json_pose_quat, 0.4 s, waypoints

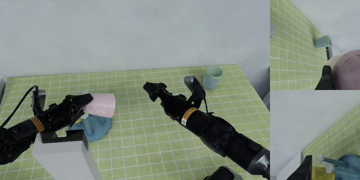R 243 -161 261, 83 46 -32, 0 -56 -83, 99. L 227 55 269, 65 -72 -25, -10 -40 91, 58. Camera -130 -55 727, 65 -7 -76, -10 -100 0
{"right": {"position": [0.243, -0.161, 0.261], "rotation": [0.413, -0.782, 0.220, -0.412], "gripper": 0.099}, "left": {"position": [0.227, 0.055, 0.269], "rotation": [0.525, 0.776, 0.151, 0.317], "gripper": 0.058}}

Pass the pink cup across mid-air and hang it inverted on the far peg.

{"right": {"position": [0.321, -0.243, 0.220], "rotation": [0.190, -0.852, 0.202, -0.444], "gripper": 0.100}, "left": {"position": [0.263, 0.081, 0.261], "rotation": [0.323, 0.866, -0.003, 0.381], "gripper": 0.045}}
